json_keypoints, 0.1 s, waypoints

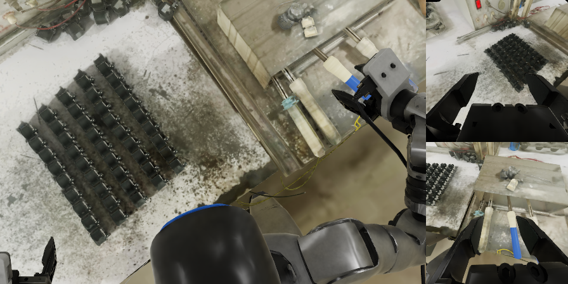R 229 -300 156, 70 35 -63, 42 -91 -3, 55. L 162 281 179, 75 -29 -59, -35 -94 2, 82. Camera 88 -4 967, 15 -6 -99, -35 -94 0
{"right": {"points": [145.7, -341.3, 231.4, 213.5, -265.6, 157.4, 245.1, -333.6, 154.9]}, "left": {"points": [71.7, 315.3, 250.5, 144.2, 233.0, 180.0, 179.5, 328.5, 178.5]}}

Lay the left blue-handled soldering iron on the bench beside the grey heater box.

{"right": {"points": [151.5, -385.1, 185.0, 215.6, -308.6, 108.8, 250.1, -373.9, 108.0]}}
